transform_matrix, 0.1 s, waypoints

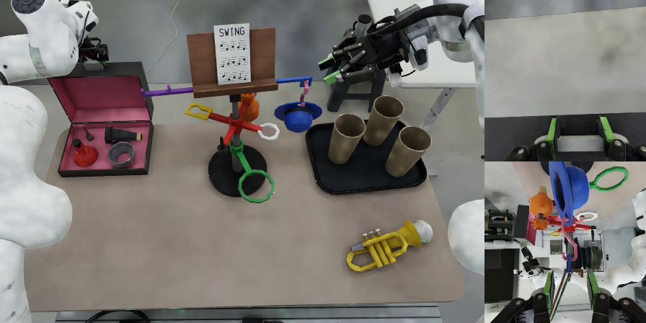R 618 -205 389, -12 86 -50, -99 -13 2, 45. L 840 430 234, 46 1 -89, 1 -100 -1, 51. Camera -1 -8 982, 54 0 -84, -2 -100 -1
right matrix: 0.050 -0.992 -0.119 0.618 -0.498 -0.128 0.857 -0.205 -0.865 0.016 -0.501 0.389; gripper: 0.045
left matrix: 0.888 0.009 0.460 0.840 0.005 -1.000 0.010 0.430 0.460 -0.007 -0.888 0.234; gripper: 0.051

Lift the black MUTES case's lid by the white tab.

right matrix: 0.051 -0.992 -0.117 0.618 -0.499 -0.126 0.857 -0.204 -0.865 0.015 -0.501 0.388
left matrix: 0.899 0.009 0.437 0.860 0.009 -1.000 0.002 0.429 0.437 0.002 -0.899 0.220; gripper: 0.011
